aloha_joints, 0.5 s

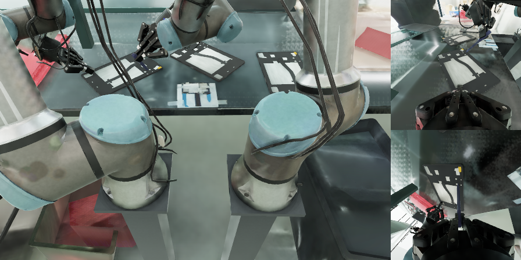R joints -55 -111 -128 -8 135 -90, 391 197 105, -19 74 -65, -75 -54 -40, 11. L joints 124 -60 112 -124 -133 -65, 434 387 20, 19 -68 -70, -96 -28 0, 0. Camera -334 1 562, 67 2 -74, 2 -100 0
[2.163, -1.044, 1.949, -2.169, -2.313, -1.134, 0.00, -0.953, -1.935, -2.237, -0.136, 2.359, -1.573, 0.12]

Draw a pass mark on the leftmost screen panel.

[2.163, -1.044, 1.949, -2.169, -2.313, -1.134, 0.00, -0.715, -1.945, -2.303, 0.134, 2.245, -1.292, 0.00]
